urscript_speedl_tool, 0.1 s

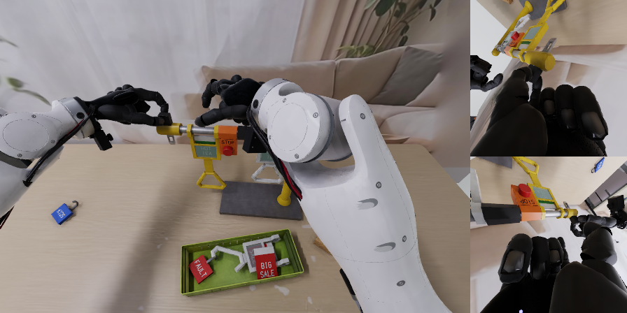R -58 261 373, -86 50 8, -9 0 -100, 44, tips -23 -122 204, -1 -180 209, -4 -123 119, -5 -129 104, 21 -117 96. L -168 294 424, 95 29 -10, 10 2 99, 10, tips -7 147 200, 9 158 186, -4 127 108, 4 136 94, 15 128 80. Camera 622, -1 72 70, 100 1 0

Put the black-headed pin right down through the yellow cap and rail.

speedl(in_tool([0.000, 0.000, 0.000, 0.00, 0.00, 0.00]), a=5) # right
rq_move(119) # right
set_thumb([0.000, 0.000, 0.000]) # right
set_index([0.000, 0.000, 0.000]) # right
set_middle([0.000, 0.000, 0.000]) # right
set_ring([0.000, 0.000, 0.000]) # right
set_little([0.000, 0.000, 0.000]) # right
speedl(in_tool([0.012, 0.004, -0.004, 0.03, 0.05, -0.07]), a=5) # left
rq_move(167) # left
set_thumb([-0.076, -0.062, 0.024]) # left
set_index([-0.046, 0.092, 0.062]) # left
set_middle([0.000, 0.000, 0.000]) # left
set_ring([0.000, 0.000, 0.000]) # left
set_little([0.000, 0.000, 0.000]) # left
